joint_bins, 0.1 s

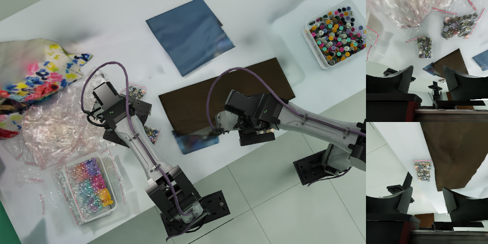R joints 45 92 69 -64 0 -34, 199 -56 95, 3 4 -100, 98 -18 2, 87. L joints 15 104 82 -67 1 -34, 307 290 94, 3 0 -100, 76 -65 2, 87. Camera 126 217 1365, 12 -4 -99, -36 -93 0

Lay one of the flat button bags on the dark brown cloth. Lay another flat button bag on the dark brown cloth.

128 127 128 128 129 128 255 128 128 128 128 128 128 255
